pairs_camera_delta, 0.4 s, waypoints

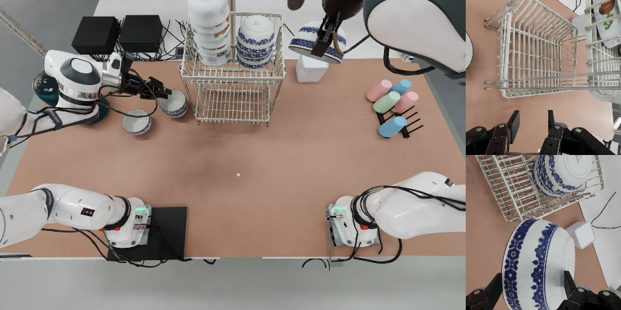R 221 -292 447, 15 -5 99, 37 -92 -11, 76. L -279 -259 768, 75 5 65, 65 -20 -73, 39. Camera 936, -2 -36 -93

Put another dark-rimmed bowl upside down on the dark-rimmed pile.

R: position x=-66 y=-92 z=+64 rotation rx=+20.3 ry=-3.0 rz=-23.6 grip=-40 | L: position x=-102 y=-52 z=+127 rotation rx=-12.2 ry=-29.4 rz=+3.8 grip=+1
